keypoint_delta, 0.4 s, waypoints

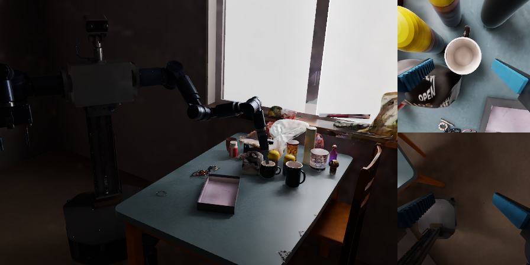R -759 544 1341, 14 96 -24, -91 3 -41, 92. L 353 751 1673, 24 97 -1, -8 1 -100, 92. Base. Camera 862, 0 34 94, 100 0 0

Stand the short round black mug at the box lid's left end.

R500500500 L513549504498499504499500494 B500500500
